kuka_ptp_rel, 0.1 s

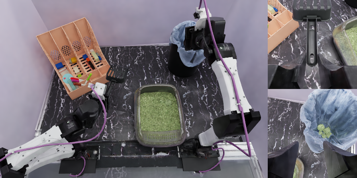R joints 5 86 100 -40 -4 -3, 426 -255 368, 89 14 -44, 18 -98 4, 54. L joints -56 38 34 -15 -36 -11, 218 150 221, 91 -30 -27, -32 -95 -2, 21. Camera -182 6 952, 51 1 -86, -1 -100 -2

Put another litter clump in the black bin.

R: PTP_REL {A1 0.90, A2 -1.19, A3 -1.62, A4 -1.74, A5 -1.48, A6 -4.46}
R: GRIP(54.2)
L: GRIP(0.0)
